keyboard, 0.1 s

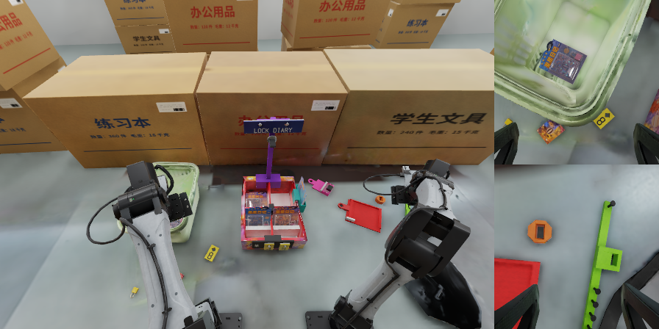R 601 696 450, 33 87 36, 93 -24 -28, 71. L -248 549 315, -18 89 41, 92 0 40, 95. Camera 822, -2 73 68, 100 2 0

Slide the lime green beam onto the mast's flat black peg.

R> d11 f5 s2 e2 j1
